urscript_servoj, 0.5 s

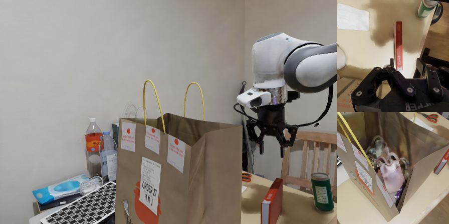R joints -97 48 91 -125 -67 111 -79, 526 -188 251, 7 -21 -97, -96 -27 -1, 55. Camera 170 457 491, 80 -58 -15, -59 -80 -4
servoj([-1.6972, 0.8311, 1.5934, -2.1787, -1.1615, 1.9442, -1.3755])
rq_move(96)

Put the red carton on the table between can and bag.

halt
